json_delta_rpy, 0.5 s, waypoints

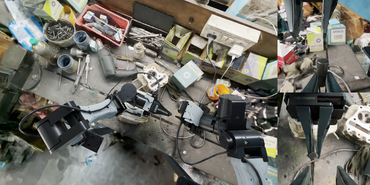R 278 -52 236, 1 69 -72, 100 2 4, 30. L 265 -11 186, 1 -100 -2, -100 -1 -2, 10. Camera 184 74 844, 17 8 -98, 42 -91 0

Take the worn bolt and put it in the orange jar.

{"right": {"position": {"x": -7.3, "y": 4.0, "z": -8.6}, "rotation": {"roll": 0.7, "pitch": 2.5, "yaw": -0.2}, "grip": 0.30}, "left": {"position": {"x": 2.3, "y": -4.8, "z": 4.4}, "rotation": {"roll": -0.7, "pitch": 2.4, "yaw": 1.2}, "grip": 0.00}}
